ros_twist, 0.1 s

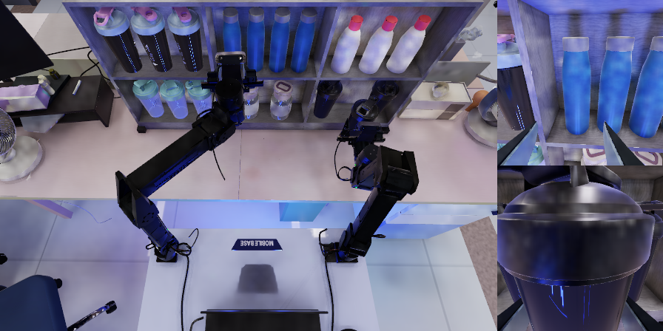R 453 -388 147, 99 -7 8, -7 -100 0, 78. L 444 76 425, 100 5 0, 5 -100 0, 61. Camera -162 25 952, 47 1 -88, 0 -100 -1

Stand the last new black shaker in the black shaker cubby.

right_twist: {linear: {x: 0.133, y: 0.000, z: 0.026}, angular: {x: 0.07, y: -0.04, z: -0.01}}
right_gripper: {position: 0.037}
left_twist: {linear: {x: 0.000, y: 0.000, z: 0.000}, angular: {x: 0.00, y: 0.00, z: 0.00}}
left_gripper: {position: 0.062}
